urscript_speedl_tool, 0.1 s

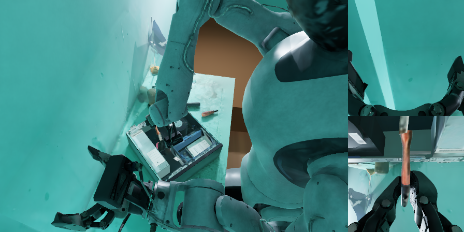R -83 714 536, -26 84 47, -85 3 -53, 11. L -185 378 148, -97 -17 16, 16 0 99, 121. Camera 857, 0 79 62, 100 0 0

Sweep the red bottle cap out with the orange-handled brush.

speedl(in_tool([-0.023, -0.007, 0.015, 0.00, 0.00, 0.00]), a=5) # right
rq_move(255) # right
speedl(in_tool([0.000, 0.000, 0.000, 0.00, 0.00, 0.00]), a=5) # left
rq_move(0) # left
